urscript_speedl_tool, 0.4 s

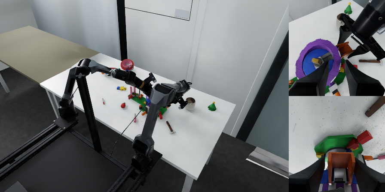R 154 856 963, -37 88 30, -65 -2 -76, 53. L 72 777 972, 67 71 22, 31 0 -95, 31. Camera 948, 0 63 77, 100 -1 0

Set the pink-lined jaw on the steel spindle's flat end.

speedl(in_tool([0.003, 0.001, -0.017, 0.05, 0.03, 0.09]), a=5) # right
rq_move(118) # right
speedl(in_tool([0.000, 0.000, 0.000, 0.00, 0.00, 0.00]), a=5) # left
rq_move(177) # left
